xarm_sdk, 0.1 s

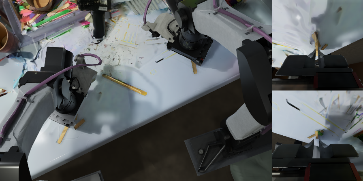R 234 -227 24, -2 -1 -100, 67 -74 -1, 18. L 191 163 13, -1 -1 -100, -70 -72 2, 8. Camera -1 -1 853, 24 -4 -97, -33 -94 -4
right.set_servo_cartesian([233.6, -227.0, 24.0, -179.5, 1.1, 42.1])
right.set_gripper_position(175)
left.set_servo_cartesian([191.2, 162.8, 12.6, 179.0, 0.0, -44.1])
left.set_gripper_position(74)

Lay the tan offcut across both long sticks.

right.set_servo_cartesian([233.6, -227.0, 23.9, -179.6, 1.1, 42.0])
right.set_gripper_position(172)
left.set_servo_cartesian([192.4, 164.0, 24.7, 179.7, 0.4, -45.4])
left.set_gripper_position(0)
